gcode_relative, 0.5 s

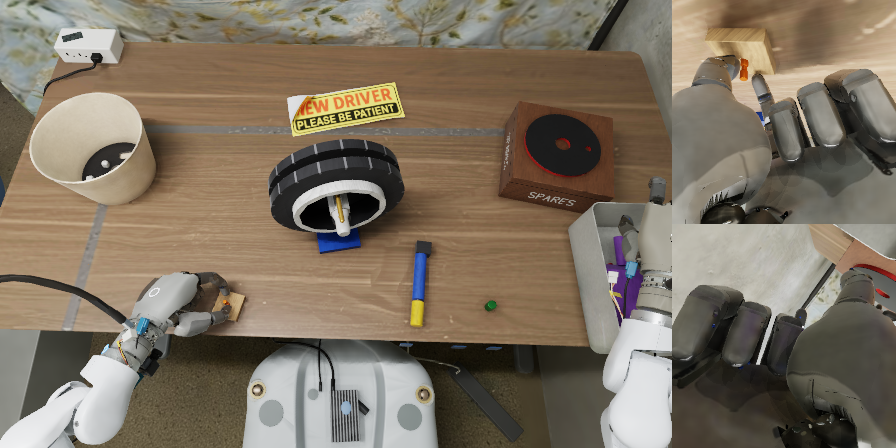R 484 -506 180, 62 -44 -65, -56 32 -76, 53, tips -43 -142 236, -39 -207 236, -9 -152 134, 12 -153 130, 32 -156 123. L 364 212 25, 11 -46 -88, 97 25 0, 17, tips -50 155 225, -51 182 227, -23 155 128, -2 156 126, 18 165 120. Camera 163 4 823, 41 0 -91, 0 -100 0

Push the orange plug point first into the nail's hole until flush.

T1 G91 G1 X-14.6 Y54.2 Z11.6 A-15.0 B0.8 C13.0 S74.4
T1 M100 (thumb) -3.8 7.4 0.0
T1 M100 (index) -3.6 -10.5 -0.2
T2 G91 G1 X0.0 Y0.0 Z0.0 A0.0 B0.0 C0.0 S15.3
